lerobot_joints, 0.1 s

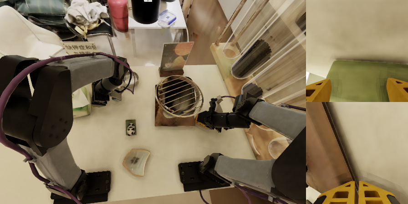R joints -35 87 34 -44 -38 -9, 203 -246 22, 28 56 -78, -37 -69 -62, 0. L joints -21 119 79 -64 -38 59, 339 208 43, 5 65 -76, -99 -5 -11, 56. Camera 62 -1 563, 41 -9 -91, -9 -99 6
{"right_j1.pos": -34.5, "right_j2.pos": 86.6, "right_j3.pos": 33.9, "right_j4.pos": -44.0, "right_j5.pos": -37.9, "right_j6.pos": -9.0, "right_grip.pos": 0, "left_j1.pos": -21.2, "left_j2.pos": 118.5, "left_j3.pos": 78.6, "left_j4.pos": -63.8, "left_j5.pos": -38.2, "left_j6.pos": 59.1, "left_grip.pos": 61}

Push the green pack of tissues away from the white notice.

{"right_j1.pos": -32.5, "right_j2.pos": 85.2, "right_j3.pos": 31.2, "right_j4.pos": -42.2, "right_j5.pos": -41.4, "right_j6.pos": -8.0, "right_grip.pos": 0, "left_j1.pos": -15.9, "left_j2.pos": 119.2, "left_j3.pos": 78.3, "left_j4.pos": -64.3, "left_j5.pos": -41.2, "left_j6.pos": 58.0, "left_grip.pos": 61}
